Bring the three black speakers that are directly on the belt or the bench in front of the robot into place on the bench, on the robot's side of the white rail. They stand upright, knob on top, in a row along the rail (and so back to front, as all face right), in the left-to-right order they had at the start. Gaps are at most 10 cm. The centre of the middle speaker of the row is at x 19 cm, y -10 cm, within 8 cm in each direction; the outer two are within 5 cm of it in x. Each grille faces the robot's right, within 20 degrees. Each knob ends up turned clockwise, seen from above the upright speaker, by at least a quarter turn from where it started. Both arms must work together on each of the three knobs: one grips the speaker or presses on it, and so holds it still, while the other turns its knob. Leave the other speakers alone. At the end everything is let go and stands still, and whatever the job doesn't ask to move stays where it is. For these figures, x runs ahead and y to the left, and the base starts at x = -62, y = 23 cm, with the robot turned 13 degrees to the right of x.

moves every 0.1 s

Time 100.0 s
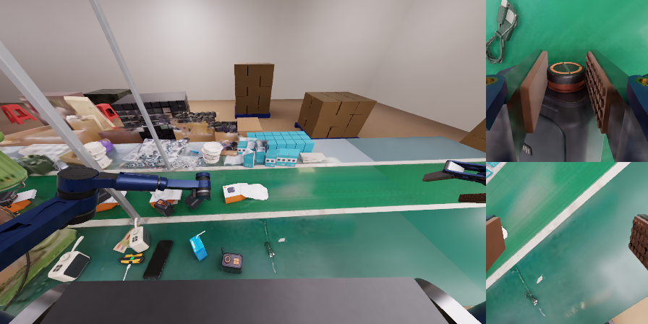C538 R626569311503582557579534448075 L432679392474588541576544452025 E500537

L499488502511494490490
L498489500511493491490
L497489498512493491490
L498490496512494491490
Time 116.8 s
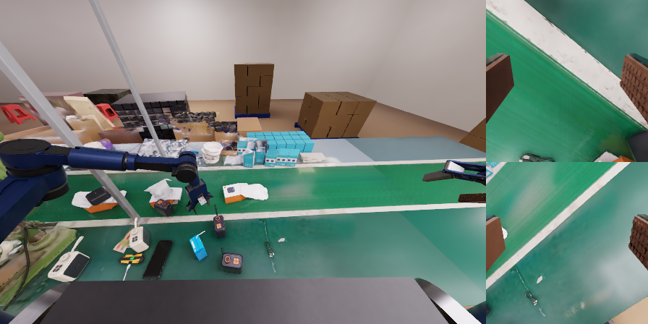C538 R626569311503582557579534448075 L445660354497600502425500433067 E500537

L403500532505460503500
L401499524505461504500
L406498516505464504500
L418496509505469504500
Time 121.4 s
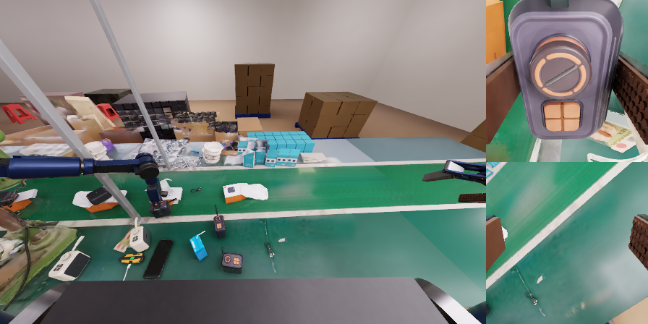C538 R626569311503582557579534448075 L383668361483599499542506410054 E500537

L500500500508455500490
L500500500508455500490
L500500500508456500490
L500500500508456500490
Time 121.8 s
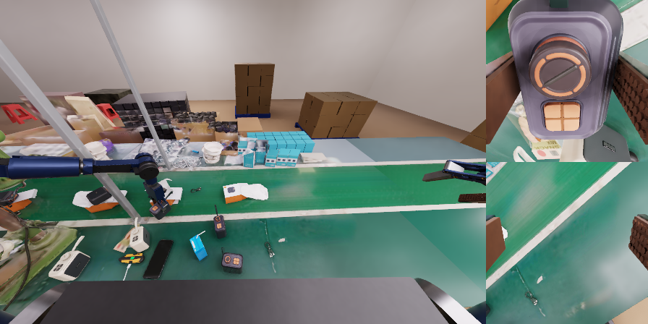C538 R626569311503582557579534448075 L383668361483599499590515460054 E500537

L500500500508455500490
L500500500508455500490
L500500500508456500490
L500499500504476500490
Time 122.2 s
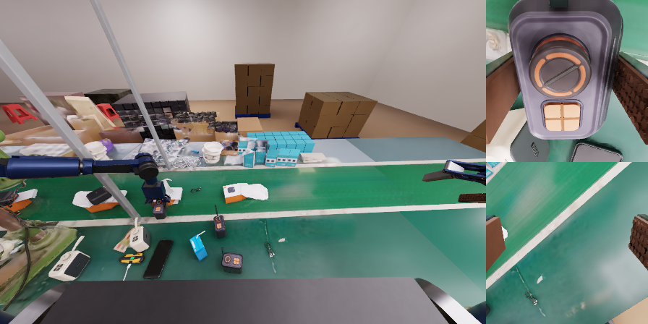C538 R626569311503582557579534448075 L383668361483599499596516523054 E500537

L500499500500496500490
hold
hold
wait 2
L533504491498499496490
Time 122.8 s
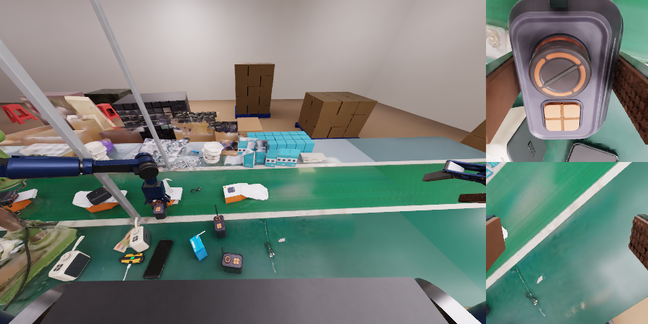C538 R626569312503582557579534448075 L385668360484599498596516525054 E500537

L604509464492496486490
L650507436487495481490
L592501456492498489490
L552497470494500494490
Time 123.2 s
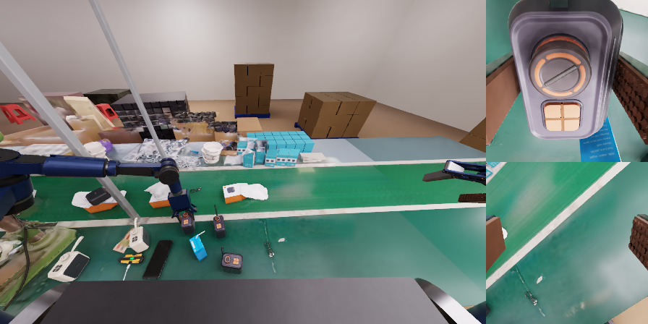C538 R626569311503582557579534448075 L428670342504599485596501530054 E500537

L527498483496499497490
L510499493
L500500500
hold
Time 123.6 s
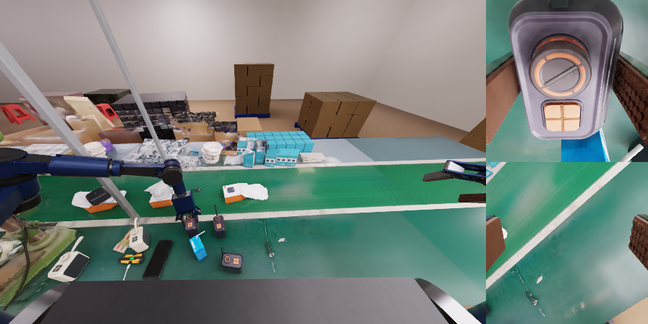C538 R626569311503582557579534448075 L433669339506598483596500530054 E500537

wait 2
L500506500
L500512500
L500510499
L500507499
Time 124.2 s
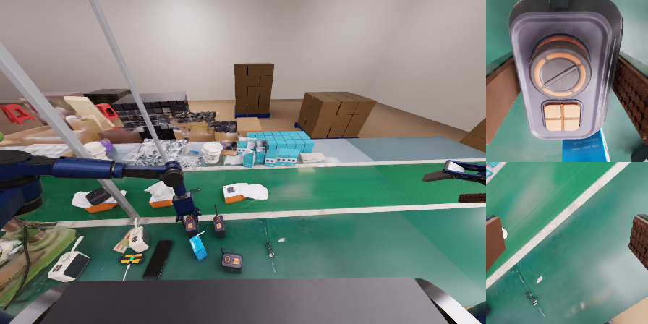C538 R626569311503582557579534448075 L432673339505598483595500530054 E500537

L500506500
L500504500500500500515
L500501500500500500515
L500500500500500500512
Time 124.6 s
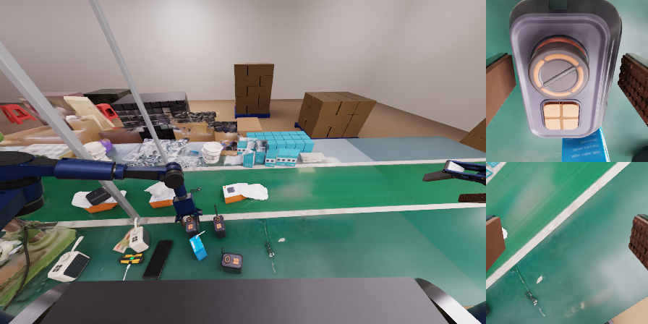C538 R626569311503582557579534448075 L432674339505598483595500530066 E500537

hold
hold
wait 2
L500494500
L500488500
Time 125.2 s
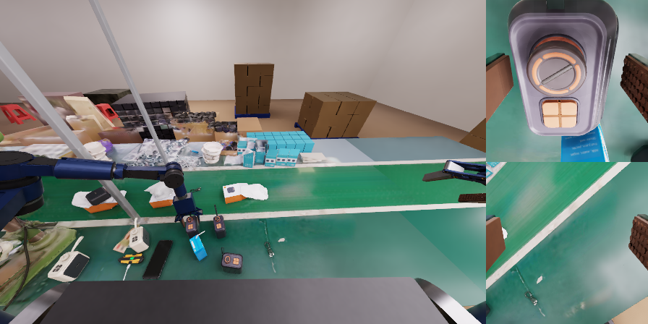C538 R626569311503582557579534448075 L433673340506598483595500530067 E500537

L500485501
L500485501
L500485501
L500486501
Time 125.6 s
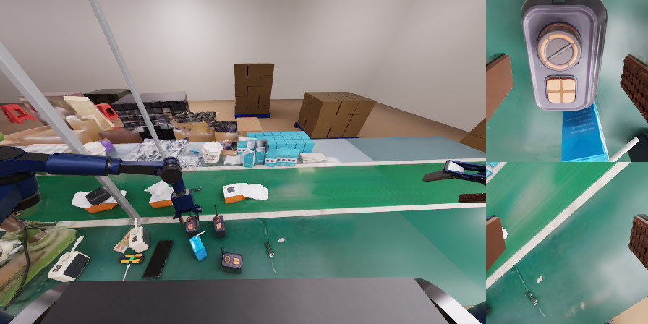C538 R626569311503582557579534448075 L433667340506598483596500530067 E500537

L500486501
L500485501
L500491501501520496500
L500497500502540493500
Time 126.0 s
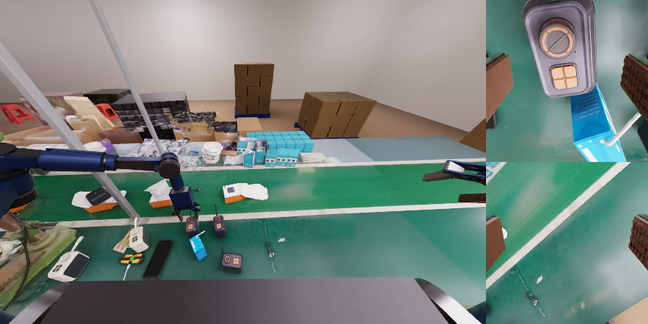C538 R626569311503582557579534448075 L433662340506598483600496508067 E500537

L500500500503545493500
L501500500503545492500
L501500500502544492500
L500500500502544493500
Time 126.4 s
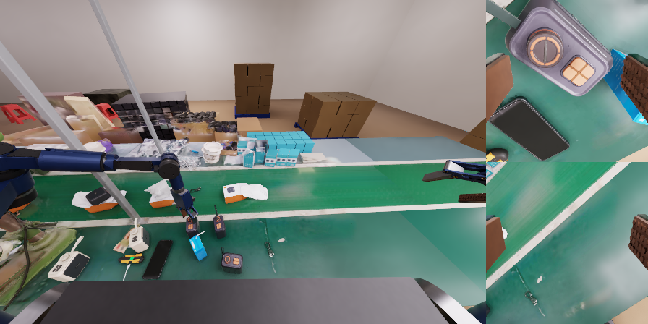C538 R626569311503582557579534448075 L433662339506598483580485442067 E500537

L500500500502545493500
L500500500502545492500
L500500500502545492500
L499500500503545493500
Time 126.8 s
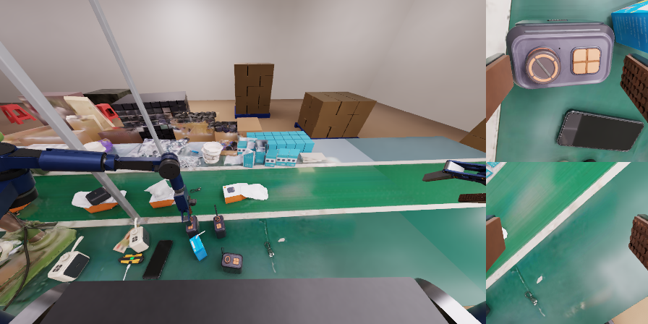C538 R626569311503582557579534448075 L433662339506598483529482406067 E500537

L500500500503544493500
L500500500502544492500
L500500500502545492500
L500500500502545493500
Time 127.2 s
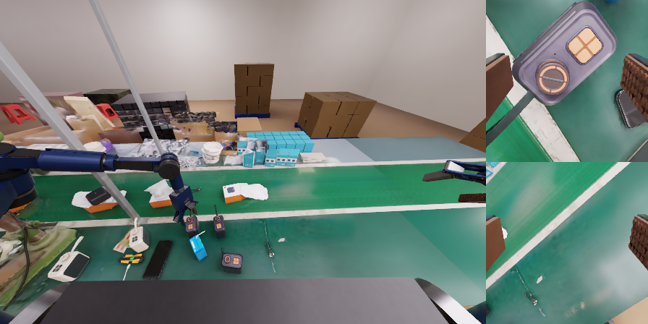C538 R626569311503582557579534448075 L432662339505598483459487410067 E500537

L500500500502545493500
L500500500502544492500
L503496497506527498500
L507492494511509504500
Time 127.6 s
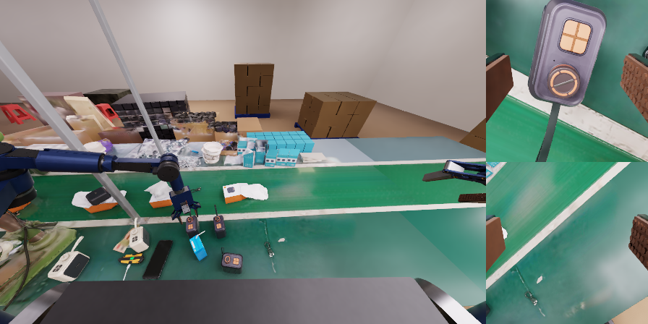C538 R626569311503582557579534448075 L432662339504599486416495446067 E500537

L508492493511505504500
L508493493511506503500
L508492493512506504500
L507492493511505504500
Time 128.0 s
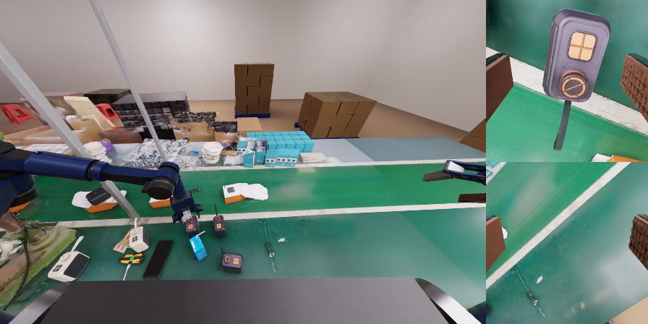C538 R626569311503582557579534448075 L436658336496600505412499453067 E500537

L508493493510506504500
L508492493511506505500
L508493493511505504500
L509493492511506504500
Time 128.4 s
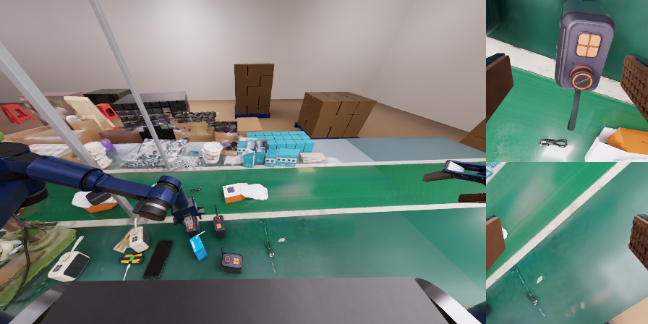C538 R626569311503582557579534448075 L439654334490597523409500459067 E500537

L509492491511506504500
L509493492510506503500
L508493492510506504500
L508493491512506505500
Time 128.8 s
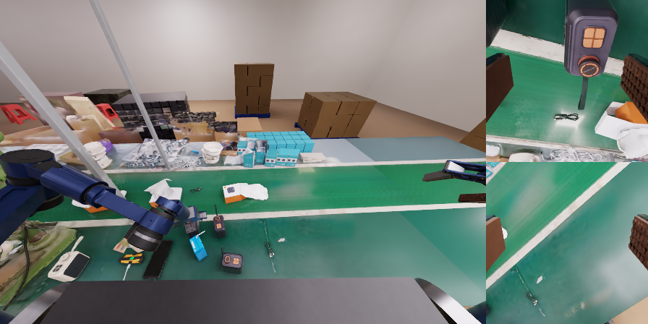C538 R626569311503582557579534448075 L441651332487592537406500466067 E500537

L509494491510505504500
L506498493504503501500
L503500497
hold
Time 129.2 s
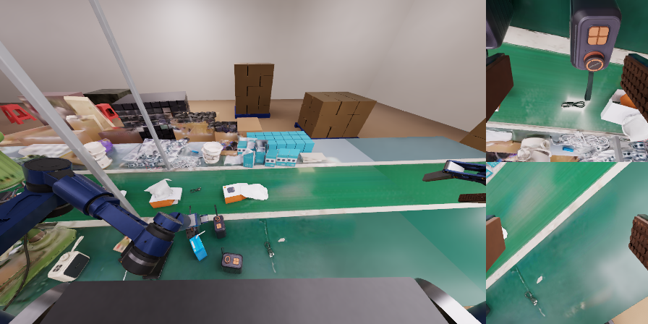C538 R626569311503582557579534448075 L444650330486588546404500471067 E500537

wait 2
B501505504
B500509508
B499514511
B499517513
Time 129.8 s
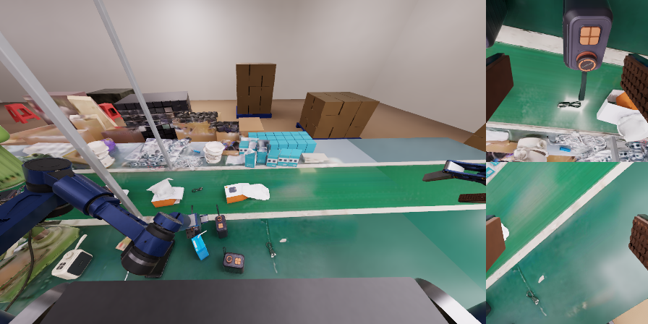C538 R625569312502582557579534448075 L443650330486588546405500470067 E500537

B498518514
B498518514
B497518514
B497518514
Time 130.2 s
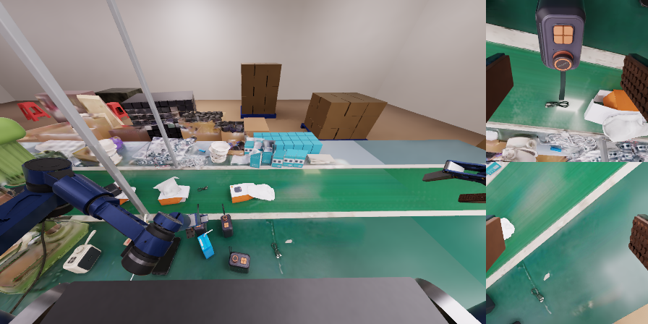C538 R628568311503582557578534448075 L445649330486588546404500471067 E500537

B497518514
B497518514
B497518514
B497518515
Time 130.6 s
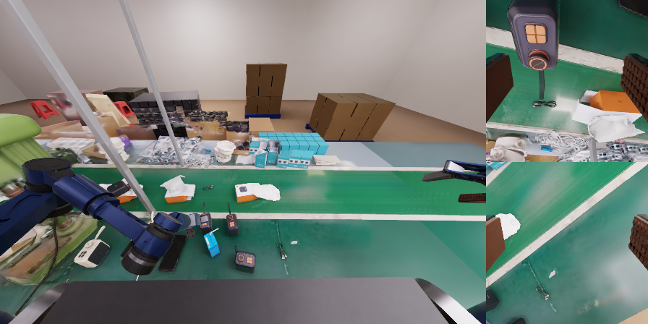C538 R626570311502582557579534448075 L444650329486588546405500470067 E500537

B497518515
B497518515
B496518514
B497514510
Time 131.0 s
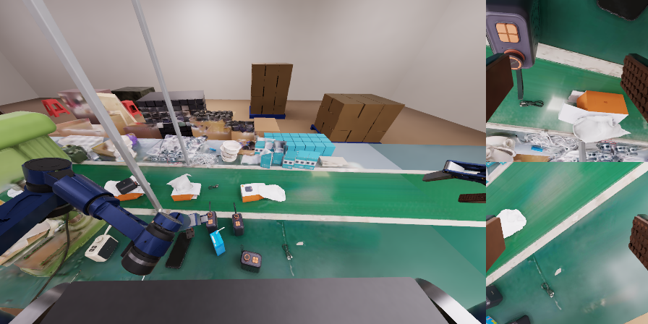C538 R624565313503582557579534448075 L442646331486588546404500471067 E500537

B498509506
B498505503
hold
hold
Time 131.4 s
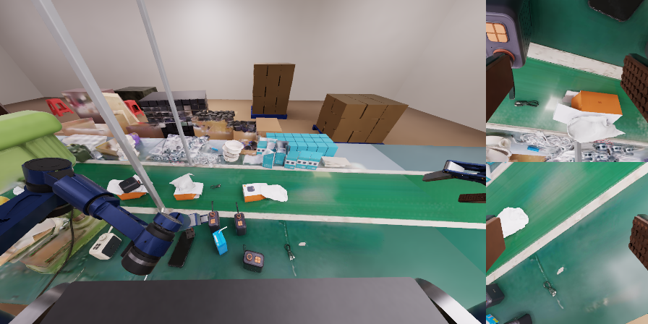C538 R627569310503582557578534448075 L444649330486588546404500471067 E500537

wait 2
R500499500
R501497501500500498500
R502494503499499496500
R504490504499498495500
R504487506499498494500
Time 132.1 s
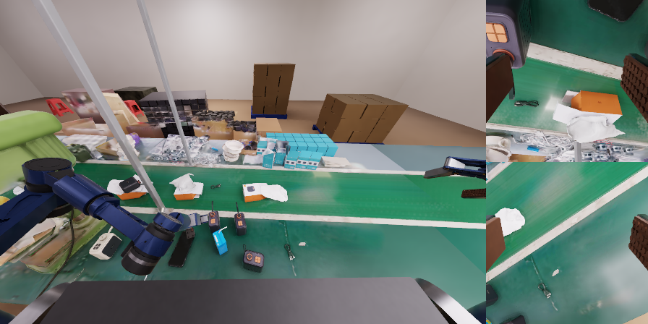C538 R627566312506582556581529449075 L444649330486588546404500471067 E500537

R503485508499497492500
R502484510498496490500
R499482514497495488500
R495482517497494487500
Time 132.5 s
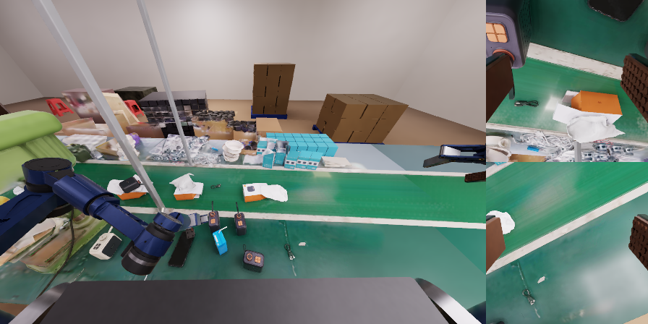C538 R627559317514582555588515455075 L444649330486588546404500471067 E500537

R491482521496493486500
R485484525495491485500
R479489529494488484500
R473494533494486484500
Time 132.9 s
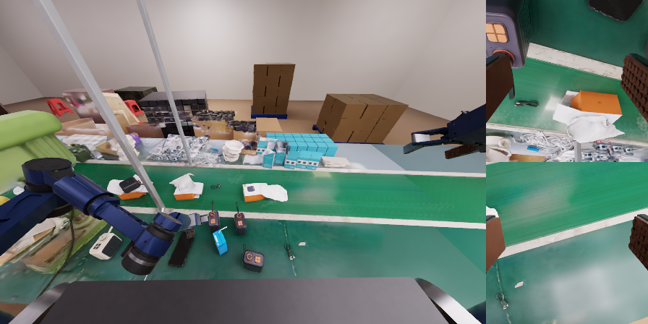C538 R619553329523582553595493470075 L444649330486588546404500471067 E500537

R466501535493485484500
R458511537491483484500
R452521537490481484500
R446533534489480485500
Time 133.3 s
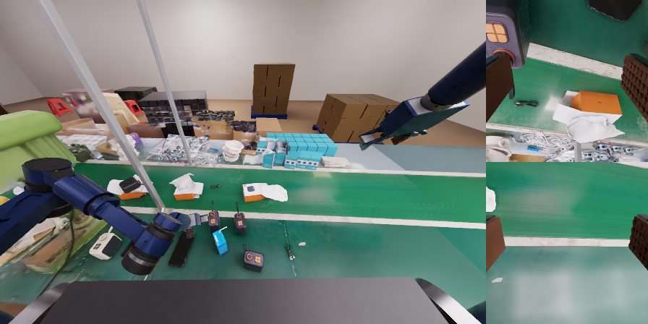C538 R601558344528582550595469498075 L444649330486588546404500471067 E500537

R440544530488478487500
R436555524487476488500
R434565516486476489500
R433574505485476491500
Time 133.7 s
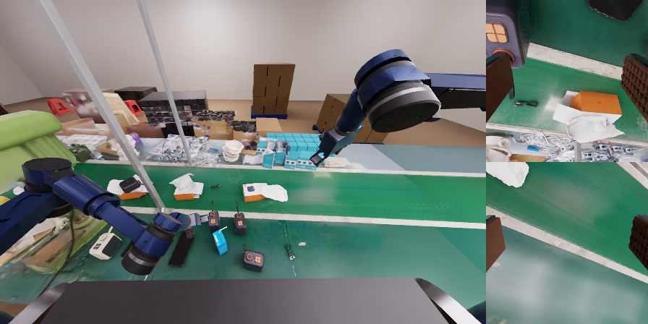C538 R573582354525586544583457537075 L444649330486588546404500471067 E500537

R433579494485476494500
R434582483484476496500
R436583472484476497500
R438581461484477499500
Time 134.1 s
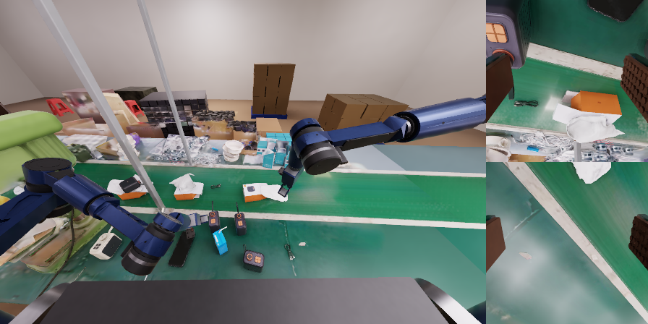C538 R545616346516594531561466572075 L444649330486588546404500471067 E500537

R442576453485479500500
R447569447486480501500
R452561443486482503500
R458552443487485503500
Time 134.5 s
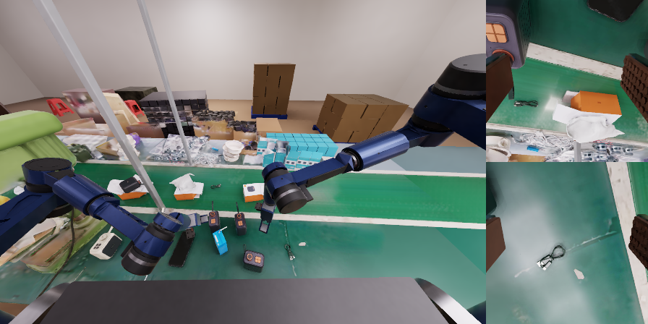C538 R524643324507599514538484591075 L444649329486588546404500471067 E500537

R464543446489487503500
R469534451490489504500
R476525460492491503500
R484517471495494502500
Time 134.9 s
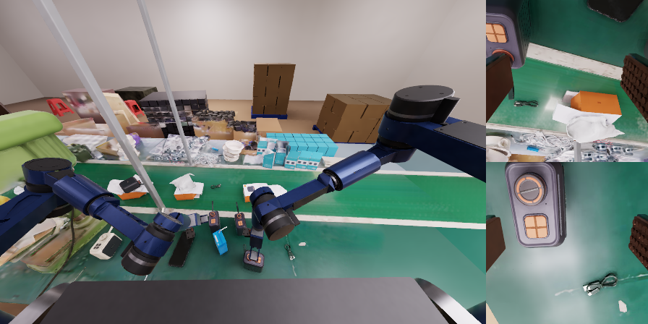C538 R512656306501600502524498597075 L444649329486588546404500471067 E500537

R491509482497496502500
R496503492
hold
hold
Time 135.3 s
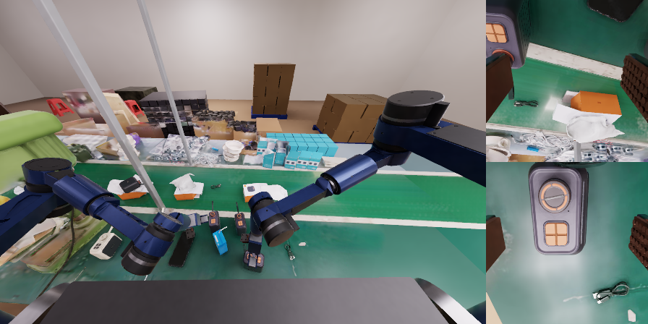C538 R510657303500600500522500598075 L444649329486588546404500471067 E500537

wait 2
R500506499
R501512498
R501514496
R501514496
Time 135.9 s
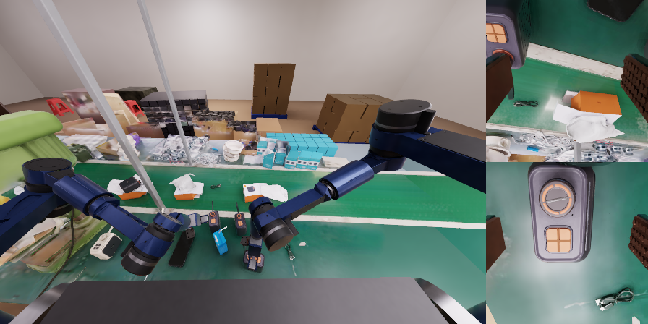C538 R510662302500600500521500598075 L444649329486588546404500471067 E500537

R501515497
R501515496
R501511497
R501511498
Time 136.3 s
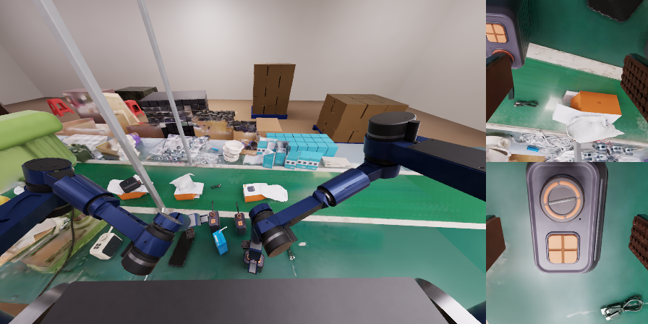C538 R511667301500600500521500598075 L444649329486588546404500471067 E500537

R500513499
R500514499
R500514499
R500513499
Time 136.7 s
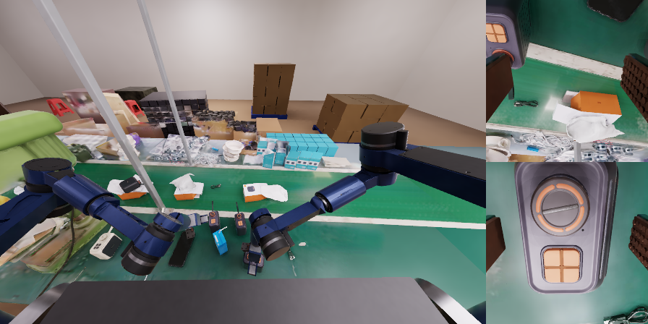C538 R511673301500600500522500598075 L444649329486588546404500471067 E500537

R500509499
R501504499500500499492
R500501499500500499492
R499500500500500500484
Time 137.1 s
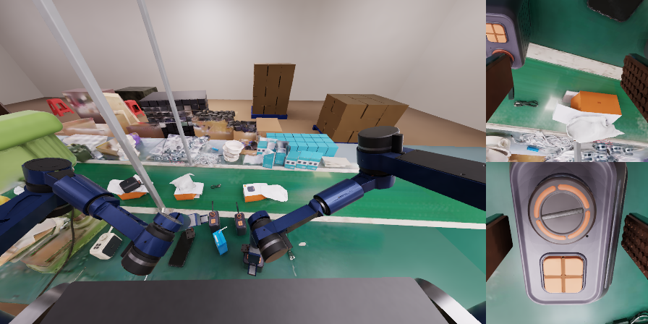C538 R511675301500600500522499598068 L444649329486588546404500471067 E500537

R500500500500500500484
R501500500500500500484
R500499500500500500484
R500499500500500500484
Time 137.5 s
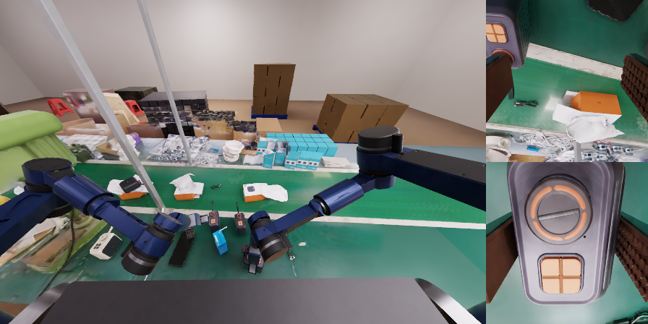C538 R511675300500600500521500598054 L444649329486588546404500471067 E500537

R500500500500500500492
R500500500500500500492
R500496504500505500492
R501491509500511500490
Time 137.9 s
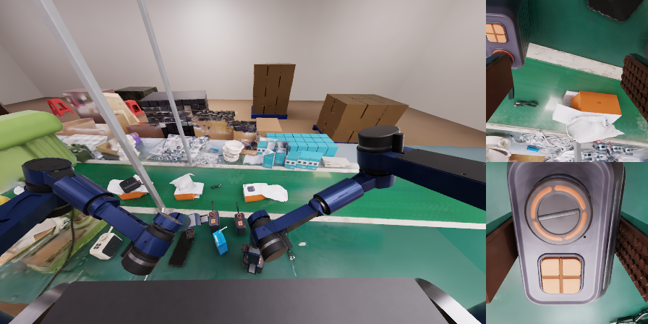C538 R511674301501600500527500596054 L444649329486588546404500471067 E500537

R501492508500508500490
R501492508500508500490
R500491509500511500490
R500492509501508500490
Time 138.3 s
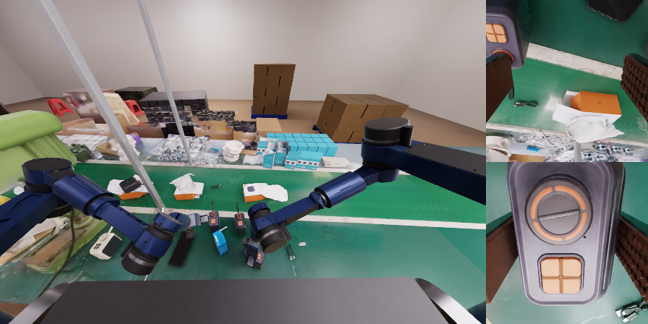C538 R511670304501600500540500592054 L444649329486588546404500471067 E500537

R501492508500508500490
R501491509500511500490
R500492508501508500490
R500497503
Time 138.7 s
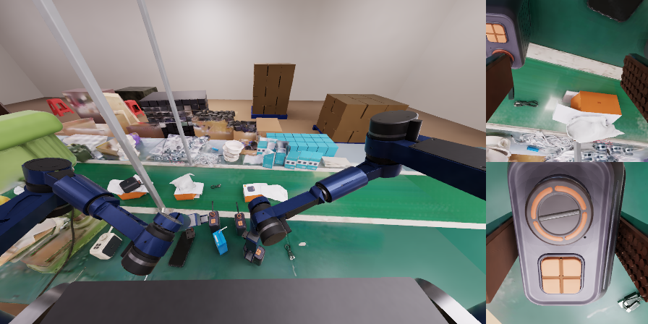C538 R511668307501600500550500587054 L444649329486588546404500471067 E500537

hold
hold
hold
R504500509499506500490
R514502530499520500490
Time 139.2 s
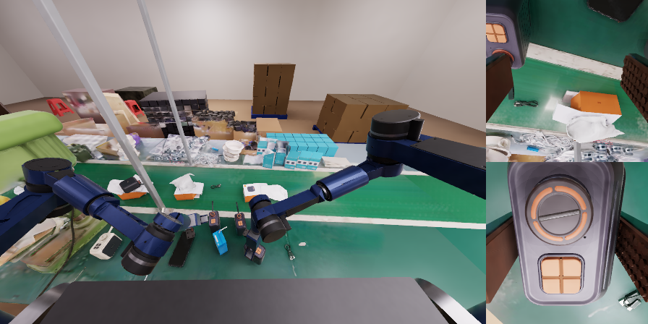C538 R512668308501600500553500585054 L444649329486588546404500471067 E500537

R529505554500534500490
R541505569500543500490
R548504570500545500490
R546502560501539500490
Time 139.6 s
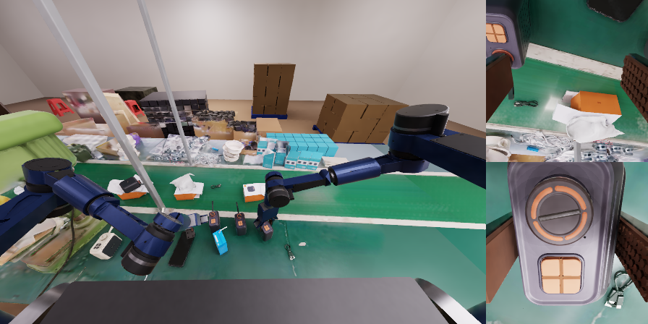C538 R529669337500600500594500535054 L444649329486588546404500471067 E500537

R532501538501525500490
R514501515500510500490
R503500503
hold
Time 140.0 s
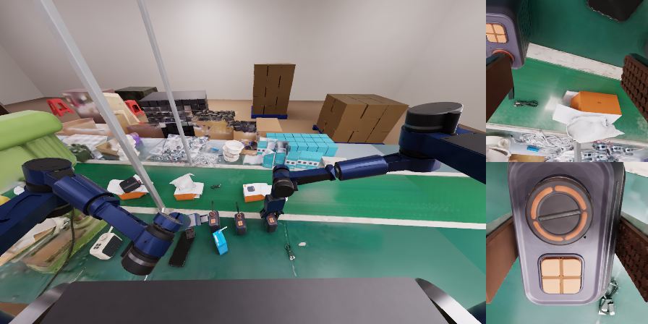C538 R535669344500600500598500519054 L444649329486588546404500471067 E500537

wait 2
R494502500
R488503501
R486503500
R486503500
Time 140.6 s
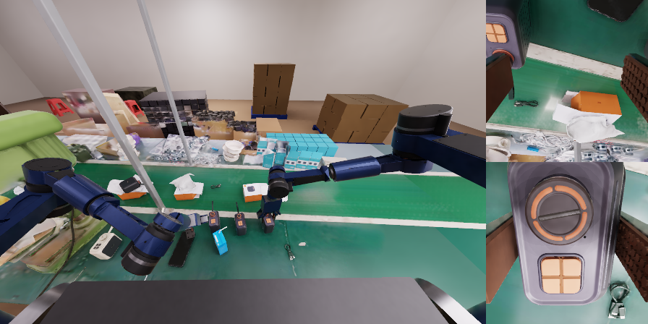C538 R530671344500600500598500519054 L444649329486588546404500471067 E500537

R486503500
R491502500
R491502500
R488503501
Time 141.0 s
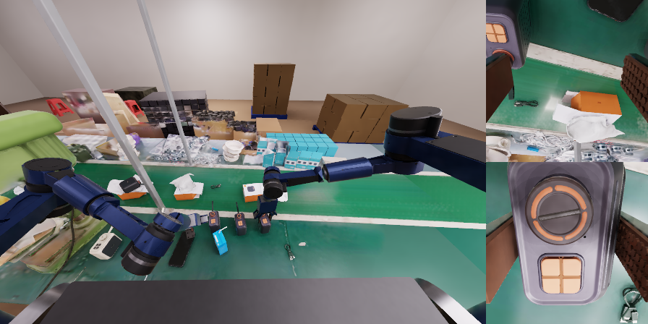C538 R527672344500600500598500519054 L444649329486588546404500471067 E500537

R485503500
R485503500
R486503500
R491502500
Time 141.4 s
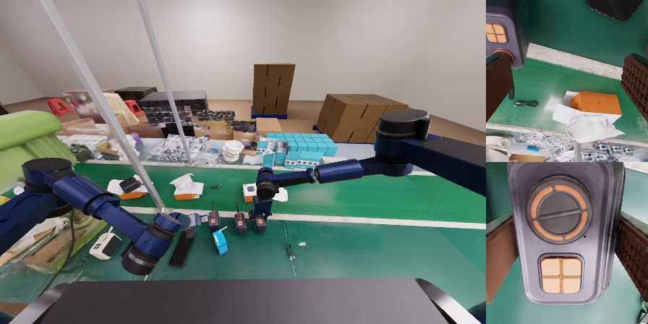C538 R520673344500600500598500519054 L444649329486588546404500471067 E500537

R496503499
R499505500
R500503500500500500515
R500501500500500500515
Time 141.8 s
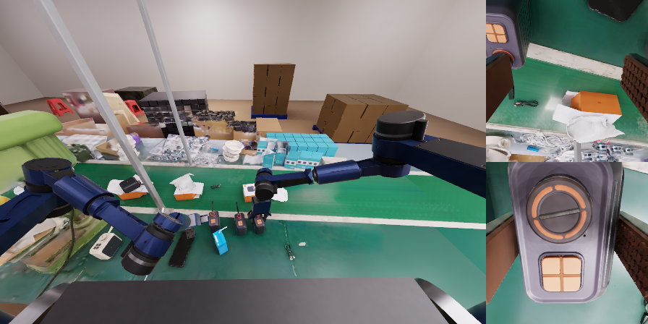C538 R520674345500600500598500519059 L444649329486588546404500471067 E500537

R500500499500500500513
R500500500500500500505
hold
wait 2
R500494502
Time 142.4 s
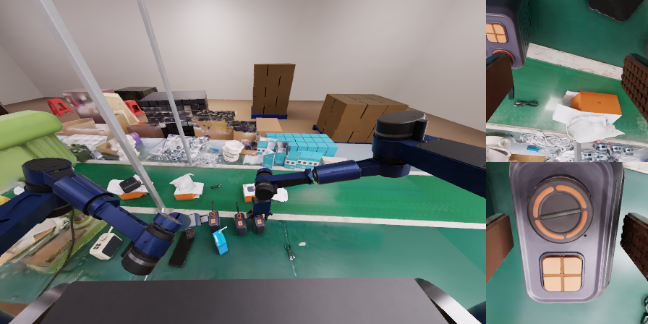C538 R520674344500600500598500519067 L444649329486588546404500471067 E500537

R499489505
R498487507
R498487506
R498486506
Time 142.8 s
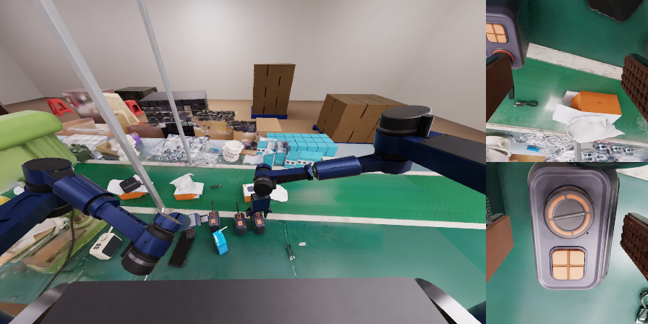C538 R519669346500600499598500519067 L444649329486588546404500471067 E500537

R498486506
R499488506
R499488506
R498487506
